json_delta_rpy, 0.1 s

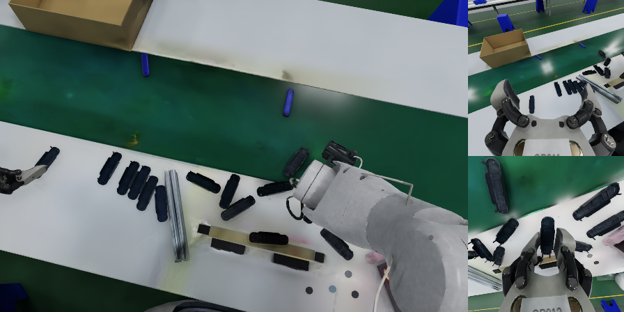R 440 -149 50, 25 -9 -96, -33 -94 0, 27. L 357 440 249, 89 -37 -26, -39 -92 -1, 126. Camera 135 -21 975, 37 9 -92, 23 -97 0

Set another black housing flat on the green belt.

{"right": {"position": {"x": 10.4, "y": -0.6, "z": -0.3}, "rotation": {"roll": 0.0, "pitch": 0.2, "yaw": -0.4}, "grip": 0.09}}
